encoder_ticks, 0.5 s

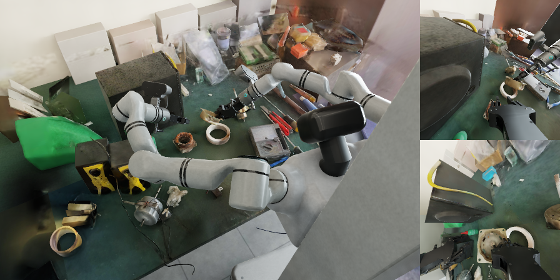R joints 82 107 -114 -30 -86 -54 207, 476 130 97, 20 67 -72, -2 -73 -68, 5. L joints -37 -69 92 52 79 80 -132, 465 275 147, 36 -57 -74, -69 -70 20, 29. Camera -313 430 1015, 59 -20 -78, -32 -95 0
2976,3271,745,1704,1075,1436,4399,5,1627,1263,3095,2636,2948,2959,546,29

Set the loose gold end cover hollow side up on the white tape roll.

3027,3249,622,1629,973,1449,4424,0,1545,1273,3182,2637,3044,2960,471,28
